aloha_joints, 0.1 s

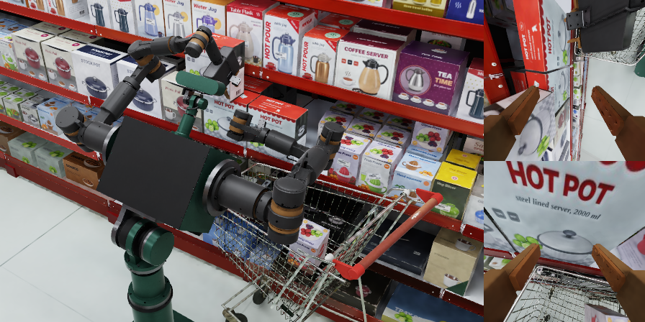R joints 31 99 9 -90 18 98 72, 681 -17 164, 88 6 -46, 14 -98 15, 50. L joints -70 93 -18 -80 -91 104 5, 602 92 356, 44 -7 -89, -90 -1 -44, 51. Base. Head 0 30. Camera -824 -908 1237, 69 46 -56, 56 -83 0
[-1.224, 1.630, -0.311, -1.393, -1.591, 1.816, 0.095, 0.71, 0.544, 1.720, 0.160, -1.575, 0.311, 1.710, 1.263, 0.70, 0.000, 0.000, 0.000, 0.000, 0.521]

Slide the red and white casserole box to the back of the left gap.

[-1.224, 1.630, -0.311, -1.393, -1.591, 1.816, 0.095, 0.69, 0.457, 1.792, 0.171, -1.526, 0.164, 1.758, 1.367, 0.70, 0.000, 0.000, 0.000, 0.000, 0.521]
